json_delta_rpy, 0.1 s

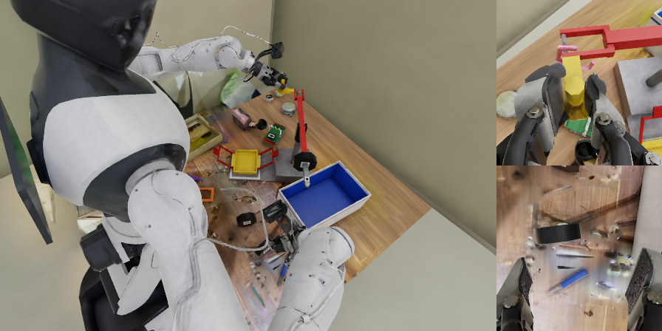R 244 -314 151, 2 56 -83, 100 -5 -1, 92. L 623 125 284, 59 -67 -45, -74 -68 4, 16. Camera -6 -477 919, 35 47 -81, 80 -60 0

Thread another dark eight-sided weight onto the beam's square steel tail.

{"right": {"position": {"x": -2.5, "y": 1.3, "z": -4.2}, "rotation": {"roll": 0.3, "pitch": -0.6, "yaw": 0.9}, "grip": 0.78}, "left": {"grip": 0.09}}
